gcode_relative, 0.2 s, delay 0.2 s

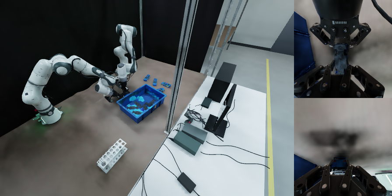R 320 103 23, 15 68 -71, -97 23 2, 49. L 334 151 57, 0 1 -100, -98 22 0, 44. Camera 1220 -664 1020, -43 61 -67, 82 58 0

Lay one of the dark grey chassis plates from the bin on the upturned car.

T1 G91 G1 X0.0 Y0.0 Z0.0 A0.0 B0.0 C0.0 S9.1
T2 G91 G1 X0.2 Y-0.4 Z-6.3 A0.0 B0.0 C0.0 S4.4
